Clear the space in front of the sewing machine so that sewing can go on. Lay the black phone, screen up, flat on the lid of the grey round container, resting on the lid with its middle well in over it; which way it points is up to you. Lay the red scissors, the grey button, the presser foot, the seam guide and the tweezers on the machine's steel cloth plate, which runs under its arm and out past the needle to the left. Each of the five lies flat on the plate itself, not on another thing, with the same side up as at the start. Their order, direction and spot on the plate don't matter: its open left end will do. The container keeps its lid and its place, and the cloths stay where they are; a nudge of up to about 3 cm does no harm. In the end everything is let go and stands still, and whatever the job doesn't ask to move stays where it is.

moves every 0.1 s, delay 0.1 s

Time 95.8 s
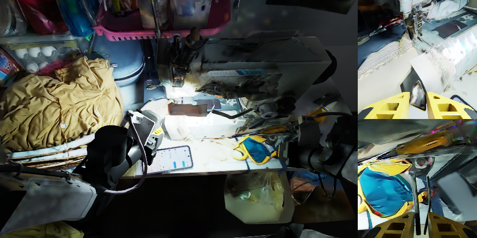C561 R583646304500586551600504493011 L487629314551540576583501444015

R473507485496513502500 L490489509501522501500
R472506484497512501500 L487482518503519500500
R471507484497515501500 L492476526507519499500
R466511481497517500500 L495479528506520500500
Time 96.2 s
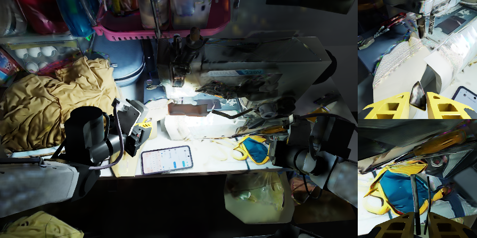C561 R574644303504585553599505484011 L481627318560544567574499433015

R464514479497520500500 L495486532504518501500
R468515478497523499500 L495494533503517502500
R472517479497525498500 L496499533502516503500
R475519479498526497500 L496500535502515503500
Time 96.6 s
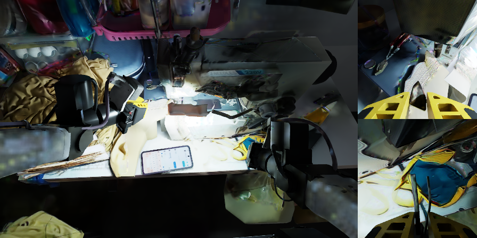C561 R558644301508584553597507475011 L479622330568544558565501424015

R478522480498527496500 L497501537503514503500
R480521482499527495500 L498503538503513503500
R480517490501527495500 L499507538502512504500
R477512498503526496500 L500509538502511504500
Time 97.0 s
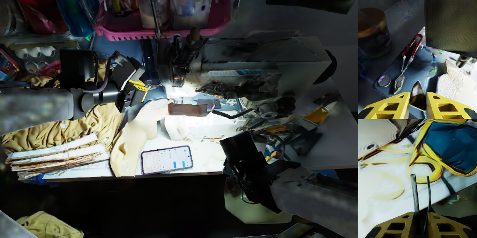C561 R546651294519587545591502458011 L479622343572549550556502417015

R477512502503525498500 L503510537503511505500
R478513503502523499500 L506512534502511505500
R487510502502517499500 L505511522502509503500
R490510503500515500500 L509513516503508504500
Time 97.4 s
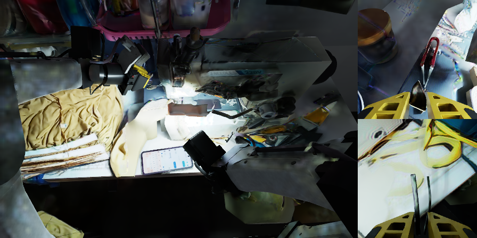C561 R536655296528588539580501440011 L479623355572554544549505413015

R492510503497512499500 L514516511501508504500
R493510502497509499500 L514517509501507504500
R494513500496506500500 L513520505501505503500
R496515498495504499500 L510521503500504503500
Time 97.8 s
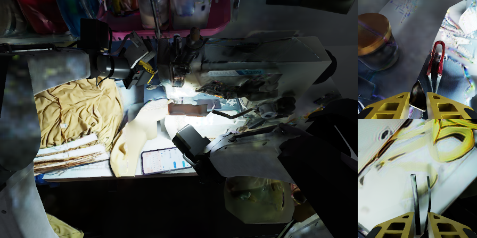C561 R532657299530589535572503430011 L483624359572556541544509411015

R498515497494503499500 L508521504499504502500
R501515495495502498500 L507520504500503502500
R502515494496501497500 L505521502499503501500
R504516494496501497500 L504521502
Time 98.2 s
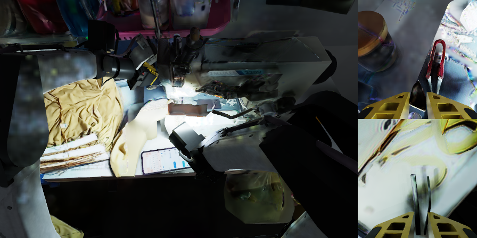C561 R530660299529590531569503428011 L485627360571558540543510410015

R504515495497500497500 L504522502
R504514496498500497500 L504521502
R505512495498500497500 L504517502
R506510494497500496500 L503515501
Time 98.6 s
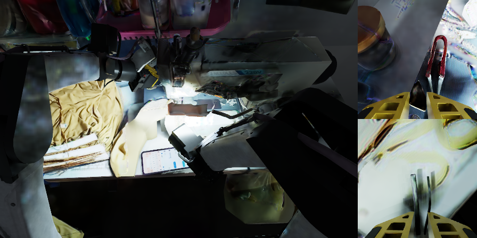C561 R530662299529591531569503428011 L486629360570559540543510410015

R506508494497500496500 L503514500
R506508494497500496500 L503513500
R506508494497500496500 L503513500
R506508494497499496500 L502511499
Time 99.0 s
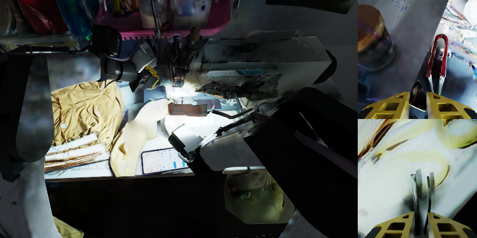C561 R530663299529591531569503427011 L486631360570559540542510410015

R505506495498499497500 L502505500
R504503497 L502499500
R504502497 L502497501
R504502497 L501498500
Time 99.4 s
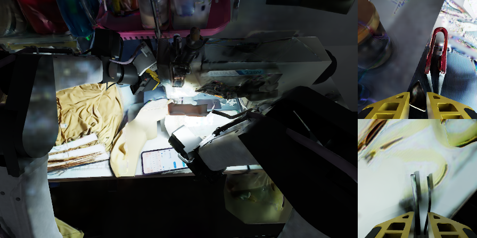C561 R530664298530591529569501427011 L486633360571559538541510409015

R504502497
R503502497
R503502497
R503502497
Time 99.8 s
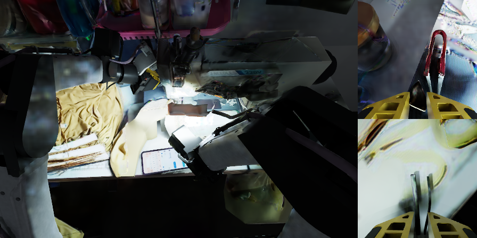C561 R530664299531590530569501427011 L486633360572558538540510409015

R503502497
R502502497
R502502497
R502502497
R502502497
R501502497
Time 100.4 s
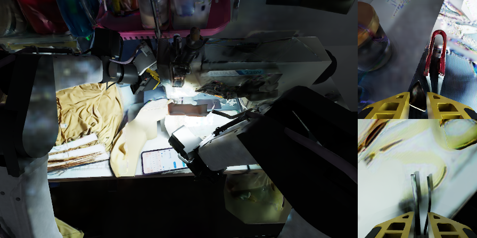C561 R531664299531590530569500427011 L486633360572558538540510409015

R501502497
R501502497
R501502497499500500526 L500500500500500500514
R501502497499500500526 L500500500500500500509
R498501499500501501514
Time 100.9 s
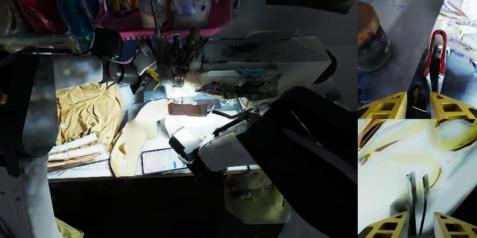C561 R532664298534590529569498428029 L486633360572558538540510409023

R494502501500501503500
R494502502500501503500
R494502502500501503500
R494502502500501503500
R494496502500501504500 L500499500
R494491503500501504500 L500498501
R493488504500501504500 L500497501
R492487505501501504500 L500496502
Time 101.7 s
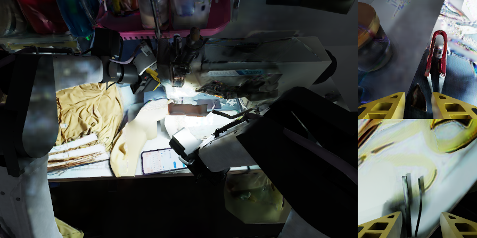C561 R533664297535589529569496428037 L486633360572558538540510409024

R490484508502501505500 L500496501
R488481510503501506500 L500496500
R486479512505501507500 L500497499
R485477516507501507500 L500496499
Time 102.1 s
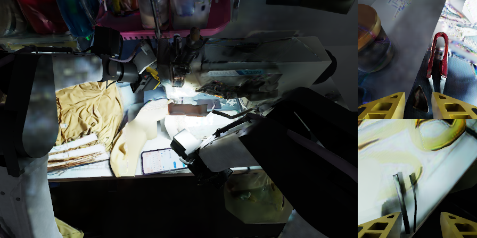C561 R535663294537590525569491428037 L487632361572558538540510409024

R485479516507501507500 L500496499
R485482516506501507500 L500496499
R485483516506501507500 L500496499
R485484516506501507500 L500496499
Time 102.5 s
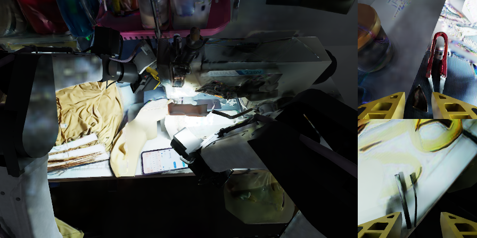C561 R534661294536590525569492428037 L487632361572558538540510409024

R485484517507501507500 L500495500
R485484517507501506500 L500495500
R488486514506501505500 L500495501
R493492508503501503500 L500495501
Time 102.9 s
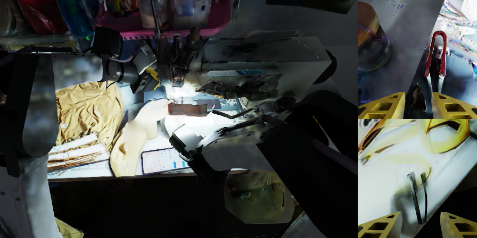C561 R532658297533590528569497428037 L486633360572559538540509409024

R498497503 L500495501
L500495501
L500495501
L500495501
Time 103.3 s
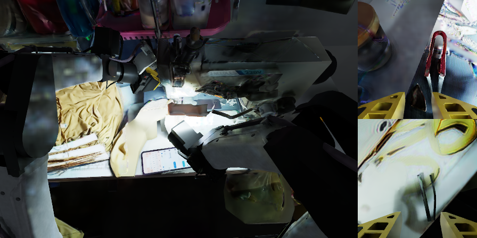C561 R531657298532590529569499428037 L486633360572559538540509409024

L500495501
L500496501
R505496496503499497500 L498490500
R511492492505497494500 L497485499
R522485486509493490500 L491479497502499498500
R532482480511490486500 L485477495502499497500
R539479481511487485500 L481483487501498495500
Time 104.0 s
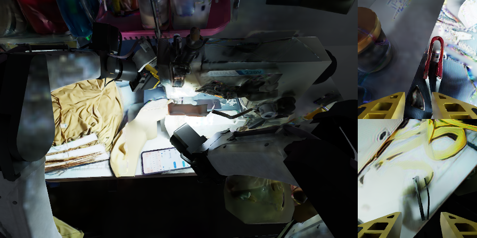C561 R534654296533588535571501429037 L486628360572558538540509409024

R541476487510486486500 L477493479499498494500
R538478491508486487500 L479504476497498494500
R539479495505485489500 L485508472496498495500
R542481496502484490500 L490508470496497496500
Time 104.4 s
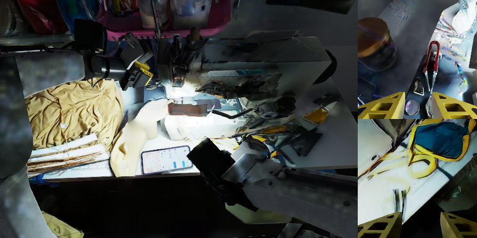C561 R544645292534580549578505438037 L481622356574553541543510410024

R543482496499483490500 L491506469497497496500
R540485496496480491500 L492505469497496496500
R537490494491478492500 L493507468496496496500
R533493494489476493500 L494510468494496496500
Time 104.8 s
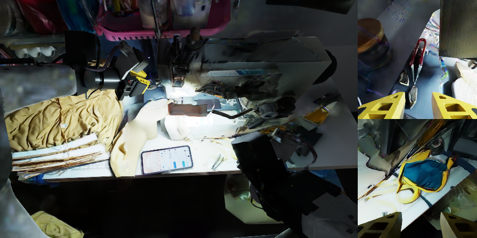C561 R559634294532575558582508443037 L479620347575550543544511411024

R528495496488474494500 L495511468494496497500
R524493499488472497500 L496512468495495497500
R520489504489471499500 L497512468495495498500
R519482511493471501500 L499513467494495498500
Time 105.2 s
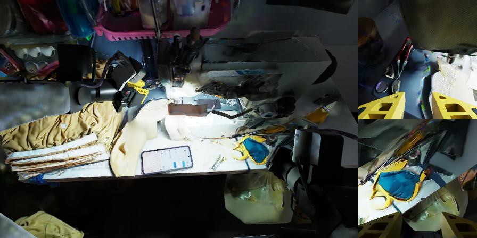C561 R574630292530579554587501451037 L479620338575548545546510412024

R519481513494470501500 L500515467494495499500
R516485511494472502500 L500516470494495499500
R516483513496473502500 L504518466494495500500
R519482514496474502500 L507520461494494500500
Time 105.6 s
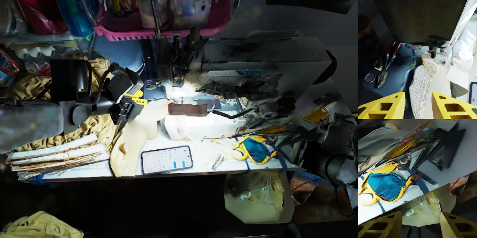C561 R585624293520584550594499465037 L479620330574547547550509414024

R518483514498477501500 L510523458493494500500
R514486513499480500500 L510525459492493501500
R505492510501484500500 L511529461491492502500
R500497508501489500500 L512531463491491503500
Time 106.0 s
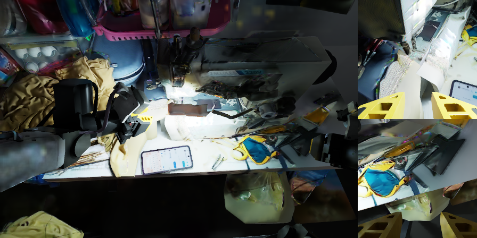C561 R593619295511587548598499480037 L484621318574547549551509415024

R496501505501492501500 L513533466490490503500
R496501505501494502500 L513535469490489504500
R496501505501495502500 L515537473489489505500
R497501504501496502500 L515538476489488507500
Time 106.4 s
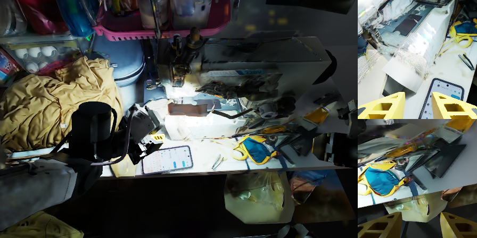C561 R593619295508587549599498486037 L492627307572549550554507416024

R498501503501497501500 L516539480488487508504
R499500503 L515543483487486509500
L515546486487486510500
L515543489488486510500
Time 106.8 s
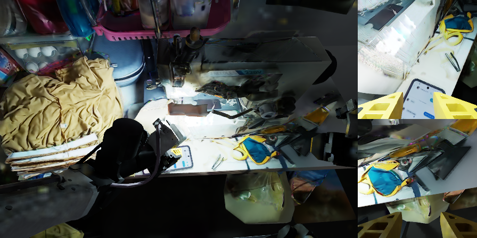C561 R592619296506587549599500489037 L502633300567556548556504417028

L518536495490486510500
L522530500491486509500
L522531500491487510500
L521533499491487510500
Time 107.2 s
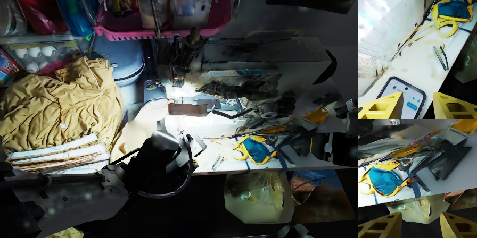C561 R592619296506587550599500489037 L513641296560566546560501420028

L521533499491487510500
L519531499492488510500
L510526501494489508500
L507524501495491507500
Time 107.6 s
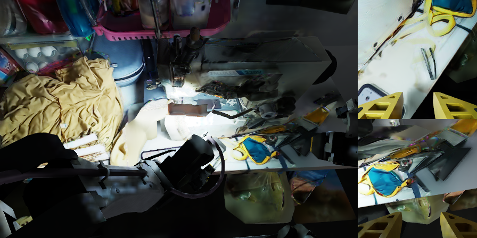C561 R592619296506587550599500489037 L523647295551575543565499424028

L505524501496492507500
L506524499496493507500
L504524498496493507500
L500522499497494506500
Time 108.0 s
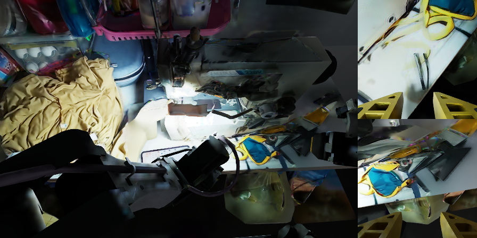C561 R592619296506587550599500489037 L528650295547578542568498427028

L498521499497494506500
L497522499497495506500
L499522499497495506500
L499523498497496506500
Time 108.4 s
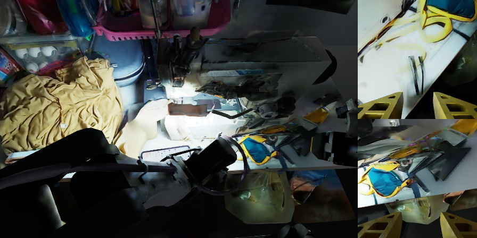C561 R592619296506587550599500489037 L531651295545579541570497428028

L498522498498496506500
L495521498498496506500
L492520498499496506500
L491519499499496506500
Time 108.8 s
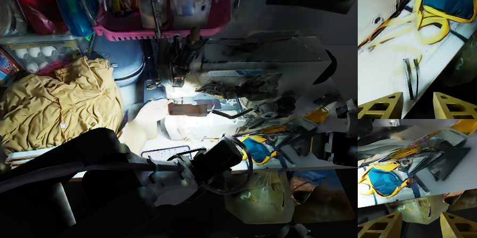C561 R592619296506587550599500489037 L533652295544580540570496429028

L490519499499496506500
L490519499499497506500
L491519499499497505500
L492515499499498504500
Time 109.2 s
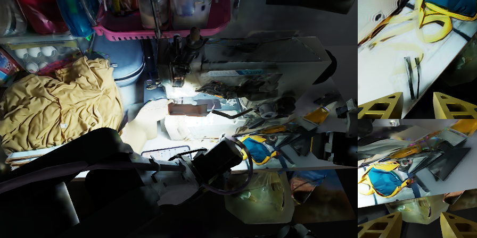C561 R592619296506587550599500489037 L532654295542581540571497430028

L495509499500498503500
L497504500
L498502500
L498502500
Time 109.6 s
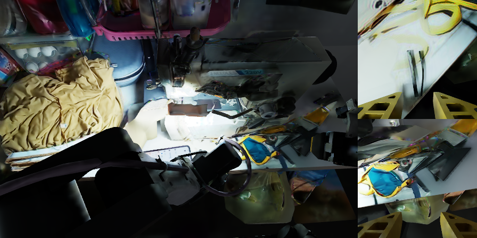C561 R592619296506587550599500489037 L531656295539583541573500431028

hold
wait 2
L501502501502500497500
L502502503505500495500
L499508502507500494500
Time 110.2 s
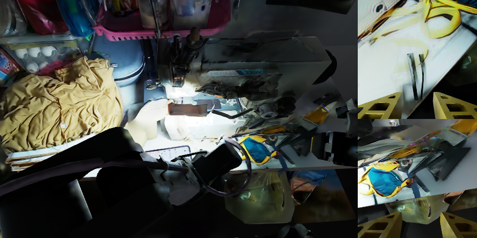C561 R592619296506587550599500489037 L532656296542580543573499431028

L494516499507500495500
L493520497505500497500
L493519496503500500500
L495515497503500500500
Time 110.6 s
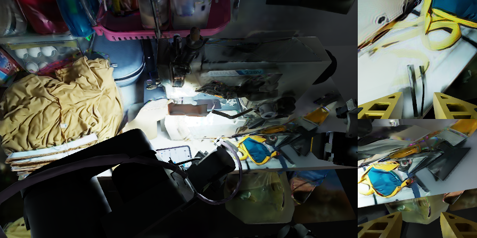C561 R592619296506587550599500489037 L533659297548572550573498432028

L496509497
L495510497502500501500
L496510497502501500500
L497511498
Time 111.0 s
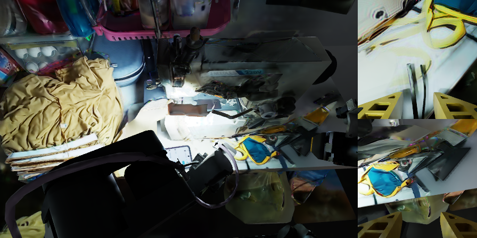C561 R592619296506587550599500489037 L534661298549569552574498433028

L495510496
L495507496
L496503497
L496503497
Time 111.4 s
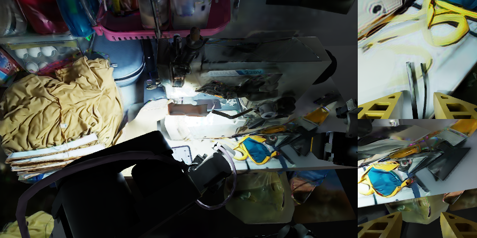C561 R592619296506587550599500489037 L534663298550569552574498433028

L496503497
L496503497
L497503497
L497502498
L497502498
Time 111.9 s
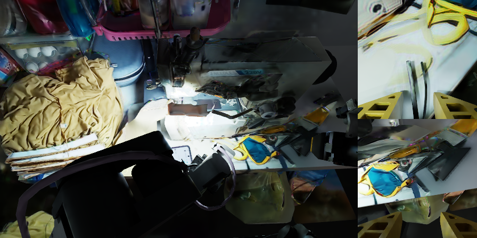C561 R592619296506587550599500489037 L533663298550569553573499432028

L498502498
L498502498
L498502498
L498502498
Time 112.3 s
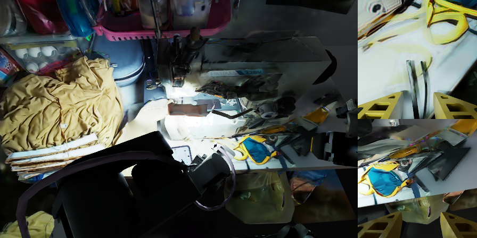C561 R592619296506587550599500489037 L533663297550569553573499432028

L498502498
L498502499
L499502499
L499502499
L499502499
L499502499
L499501499
L499501499
L499501499500499500495
L499501499500500500495
L499501499499500500494
L500501498499500500494
L501501498499500500494
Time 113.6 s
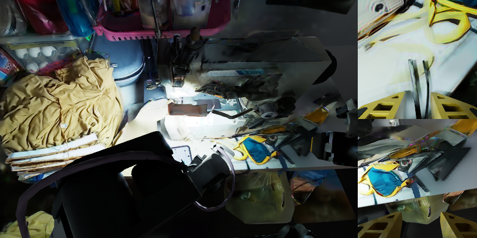C561 R592619296506587550599500489037 L533663298549569553573500432021

L501501499499500500494
L500501499499500500494
L500501500500500500494
L500501500500500500495
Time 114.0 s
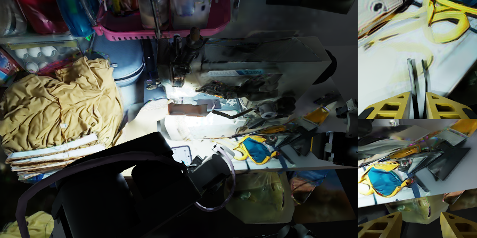C561 R592619296506587550599500489037 L533663297549569553573500432012

L500501499499500500495
L500501500499500500495
L500501500499500500507
L502497501
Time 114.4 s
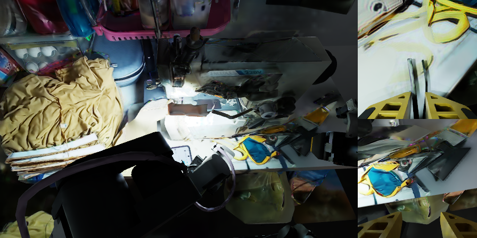C561 R592619296506587550599500489037 L533663297549569553573500432012

L503493502
L504490503
L507486505
L508479506
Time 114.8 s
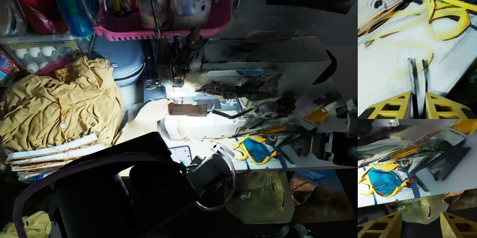C561 R592619296506587550599500489037 L532663297548570552573501432012

L509472506502500497500
L510473507503500495500
L513475508504500494500
L514475509504500493500
